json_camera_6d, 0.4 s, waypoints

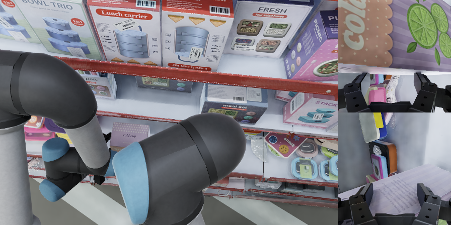R -67 130 1133, -16 -55 82, -8 84 54, 60. L -217 114 1140, 49 -43 76, -8 84 53, 60. Camera 1291, 2 -38 -93
{"right": {"position": [-0.067, 0.130, 1.133], "rotation": [0.984, -0.025, 0.177, -0.077, 0.837, 0.542], "gripper": 0.060}, "left": {"position": [-0.217, 0.114, 1.140], "rotation": [0.866, 0.322, -0.383, -0.078, 0.843, 0.532], "gripper": 0.060}}

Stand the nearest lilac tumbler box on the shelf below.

{"right": {"position": [-0.073, 0.108, 1.185], "rotation": [0.980, -0.036, 0.197, -0.079, 0.832, 0.549], "gripper": 0.060}, "left": {"position": [-0.211, 0.094, 1.192], "rotation": [0.861, 0.331, -0.385, -0.081, 0.838, 0.540], "gripper": 0.060}}
